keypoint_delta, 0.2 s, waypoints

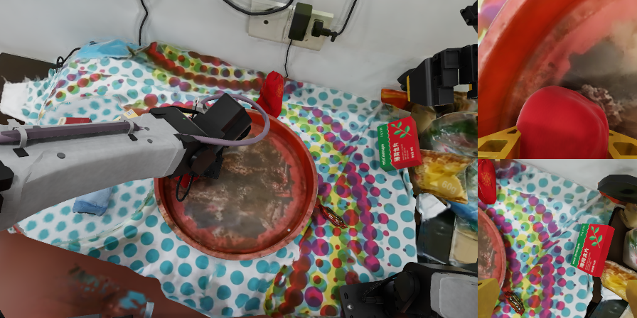R 326 301 275, -6 88 47, 99 0 13, 93. L -59 536 269, -11 89 45, 97 20 -17, 41. Camera 563, 6 90 44, 100 -6 0

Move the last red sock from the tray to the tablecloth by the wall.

R500500500496500499504500501 L505485506460491506540508492
